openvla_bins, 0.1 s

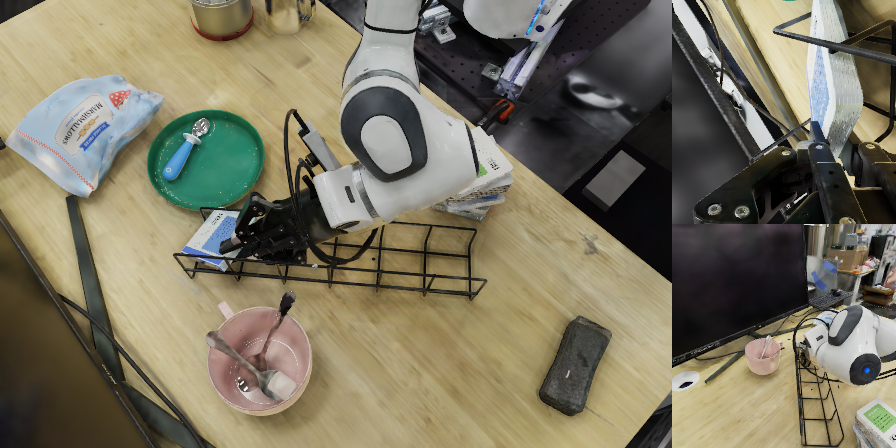R -143 36 763, -87 37 33, 49 64 60, 13. Camera 757, 0 -45 -89

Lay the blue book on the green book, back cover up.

127 127 125 117 127 129 0
